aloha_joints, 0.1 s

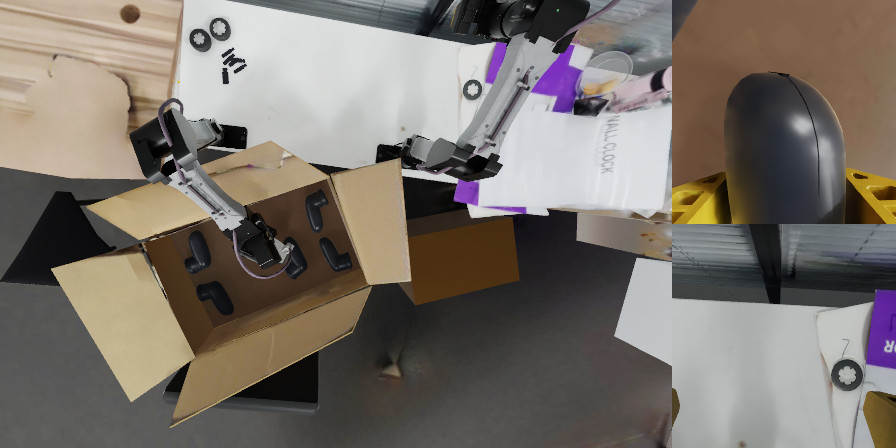R joints -13 77 96 -84 -6 -11, 274 -355 288, 45 1 -90, 0 -100 -1, 94. L joints -144 101 61 -30 19 -36, -337 132 40, -46 6 -89, -82 35 45, 50. Camera -115 -35 942, -13 -7 -99, 11 -99 6
[-2.521, 1.764, 1.064, -0.518, 0.332, -0.632, 0.54, -0.228, 1.349, 1.684, -1.461, -0.105, -0.198, 1.00]

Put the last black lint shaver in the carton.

[-2.526, 1.747, 1.055, -0.505, 0.345, -0.638, 0.10, -0.228, 1.349, 1.684, -1.461, -0.105, -0.198, 1.00]
